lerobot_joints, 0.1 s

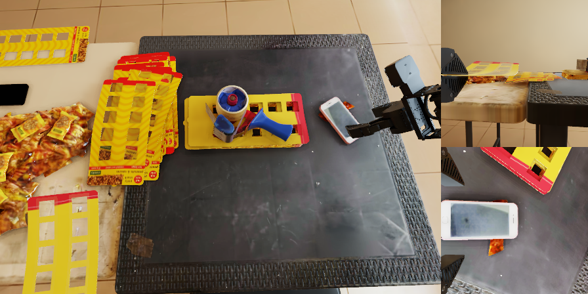R joints -56 -51 48 -96 -88 74 -20, 537 -224 67, 36 21 -91, 51 -86 0, 92. L joints 86 21 38 -96 -57 -30 59, 51 516 61, 99 8 -11, -11 -1 -99, 2. Camera 190 172 749, 39 -2 -92, -4 -100 0
{"right_j1.pos": -56.2, "right_j2.pos": -51.0, "right_j3.pos": 48.4, "right_j4.pos": -95.8, "right_j5.pos": -87.8, "right_j6.pos": 74.0, "right_j7.pos": -19.7, "right_grip.pos": 86, "left_j1.pos": 85.9, "left_j2.pos": 20.6, "left_j3.pos": 38.0, "left_j4.pos": -95.7, "left_j5.pos": -56.6, "left_j6.pos": -29.9, "left_j7.pos": 59.4, "left_grip.pos": 1}

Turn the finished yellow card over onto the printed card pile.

{"right_j1.pos": -56.2, "right_j2.pos": -51.0, "right_j3.pos": 48.4, "right_j4.pos": -95.8, "right_j5.pos": -87.8, "right_j6.pos": 74.0, "right_j7.pos": -19.7, "right_grip.pos": 86, "left_j1.pos": 86.3, "left_j2.pos": 21.1, "left_j3.pos": 38.2, "left_j4.pos": -95.8, "left_j5.pos": -55.0, "left_j6.pos": -31.5, "left_j7.pos": 58.9, "left_grip.pos": 0}
